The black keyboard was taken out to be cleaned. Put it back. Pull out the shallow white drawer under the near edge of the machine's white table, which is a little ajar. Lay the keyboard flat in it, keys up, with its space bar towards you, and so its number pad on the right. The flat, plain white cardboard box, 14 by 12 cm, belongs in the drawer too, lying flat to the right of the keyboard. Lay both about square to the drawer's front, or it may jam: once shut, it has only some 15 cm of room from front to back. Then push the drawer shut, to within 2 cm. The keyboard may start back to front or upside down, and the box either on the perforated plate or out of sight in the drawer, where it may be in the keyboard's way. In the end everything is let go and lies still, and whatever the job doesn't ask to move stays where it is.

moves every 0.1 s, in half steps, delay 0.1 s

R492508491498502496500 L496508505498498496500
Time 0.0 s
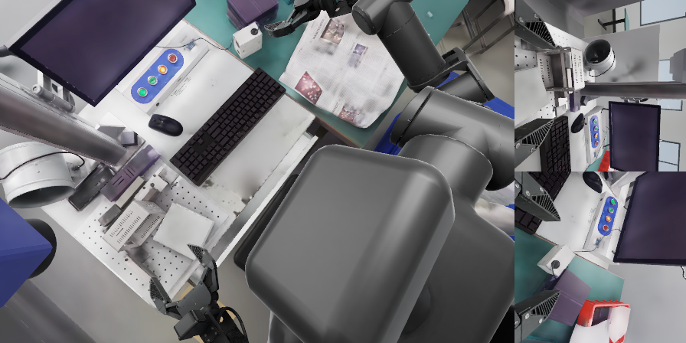C581 R505664390424560524529498596108e604637310 L443665227435529570574503568108e542610131

R483514480495504493500 L491514511495494493500
R465522464492506488500 L483520520492490488492e458528481
R455528455489508482500 L478528526490488484492e442544478
R456518459491506486500 L483520528494496489493
R455516460492506488500 L481518528494494489490
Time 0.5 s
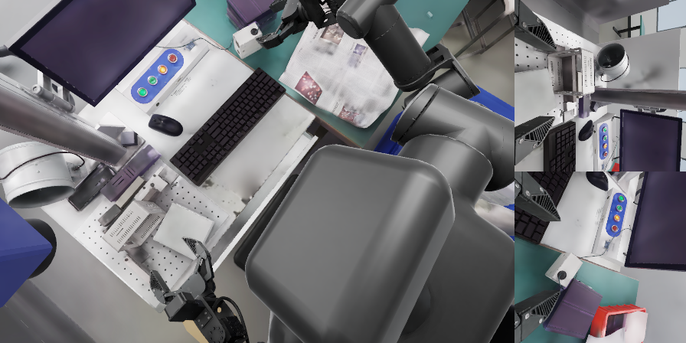C581 R500670383433570524535501594108e598639313 L439672229433541562569501573102e535616130

R453526456492508485500 L478530526489488485493e454566516
R446526450490506484500 L475524531492488485495e445574520
R447524451490508484500 L475524534492492485491
R452524455489510482500 L472524532491490486493
R459530459489512479500e457460558 L472522532491488486495
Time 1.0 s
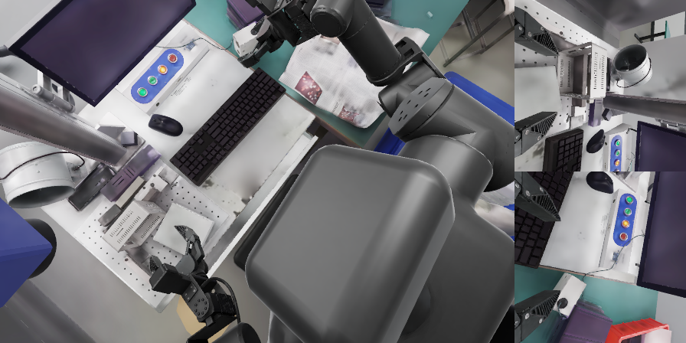C581 R490677372444580522541503591108e584641319 L435681234435557551561499579091e526633136

R453534448486514477495e432474547 L474524533492488485491e446576567
R450536445486514474495e411488531 L471524533492488485493e439572572
R447538442486514474500e406492521 L468528528491490486494
R441538440484512475500e410490517 L469524529491488486492
R445538444486510477500e422484516 L472526526491488486494
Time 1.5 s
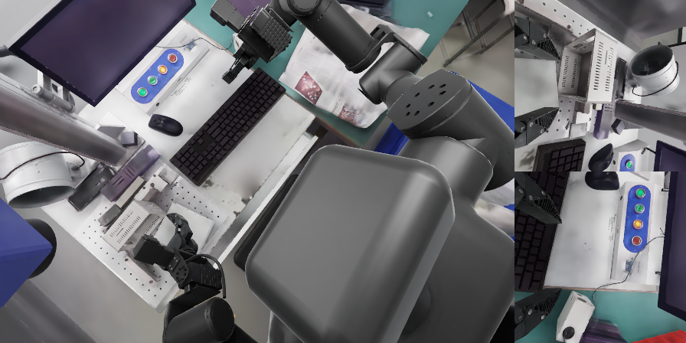C581 R482685363459589520551504586103e572637326 L430689240439569539553499585081e517649153

R453534451489510479500 L473522527493490486495e455534575
R456532453490510481500 L480518520495492490500e456520544
R453534448487508481500e432480507 L481512510495494493500
R454530452489508482500e437474511 L489510509497496495500
R475516480496504489500 L491504508e477504501
